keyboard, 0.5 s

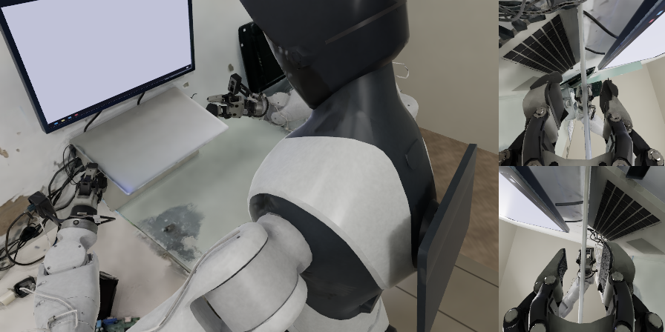R -133 576 946, -97 -19 -13, -21 96 17, 39. L -398 577 618, -8 -19 98, 19 -97 -17, 40. Camera 786, 0 67 74, 100 0 0

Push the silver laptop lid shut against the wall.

R> d34 r5 s6 e1 l4 x39 L> d8 f1 s47
